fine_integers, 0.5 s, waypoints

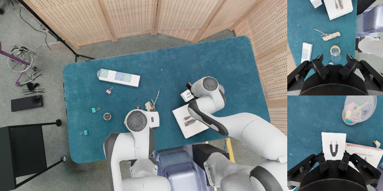R 480 -95 90, 1 -2 -100, -86 -50 0, 55. L 327 251 294, -2 -1 -100, -100 -3 2, 85. Camera 351 231 1181, 12 -1 -99, -6 -100 0
48007,-9454,9049,27124,-15563,243,5486,32680,25103,29416,22408,-21718,-173,8487

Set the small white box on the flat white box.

39239,-9215,10144,26479,-16852,43,1471,32678,25101,29413,22407,-21718,-174,8488
